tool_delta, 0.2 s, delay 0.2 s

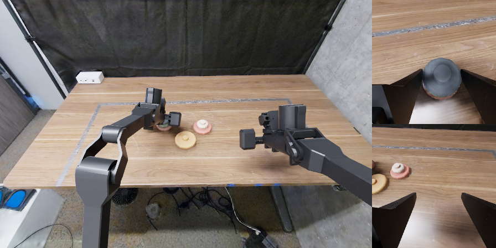R 252 479 405, -8 64 76, 100 1 10, 75. L -113 568 580, 10 71 70, 99 1 -16, 58. Camera 622, -1 72 69, 100 1 0

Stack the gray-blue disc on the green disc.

R500500500500500500499 L500501500500500500517
